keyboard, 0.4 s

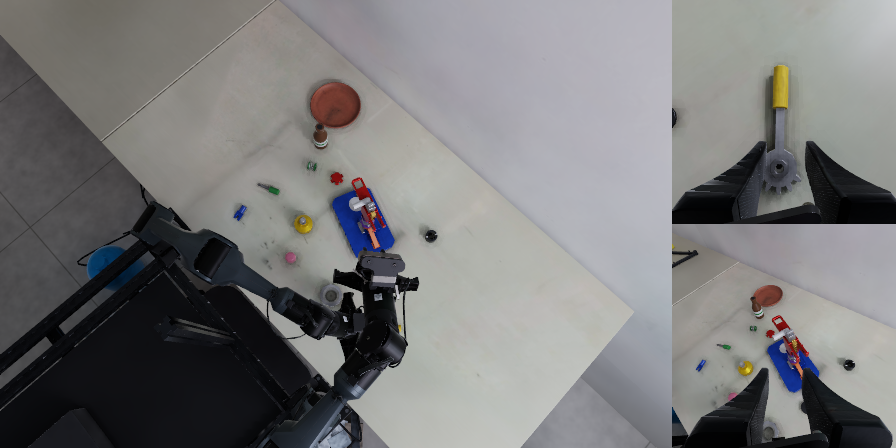R 73 989 209, -2 60 80, 99 14 -8, 30. L 64 1279 83, 49 87 -3, 1 -4 -100, 35. Camera 1337, 0 96 27, 100 0 0

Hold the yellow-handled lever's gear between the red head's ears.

R> w1 L> d12 f23 w5 i2 e1 l1 x11
